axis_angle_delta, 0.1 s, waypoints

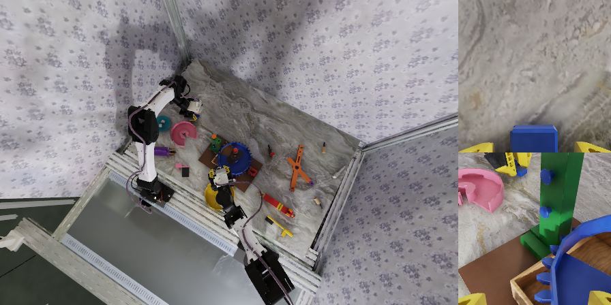R 235 52 120, 65 69 -33, 73 -69 0, 49. L 454 338 15, 9 -49 -87, -97 -22 2, 37. Camera 168 -44 942, 20 11 -97, 50 -87 0

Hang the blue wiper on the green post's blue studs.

right position: 0.0 0.0 0.0; rotation: -0.39 0.04 0.92 0.2; gripper: 4.9
left position: 0.0 0.0 0.0; rotation: -0.97 0.23 0.01 0.3; gripper: 0.0
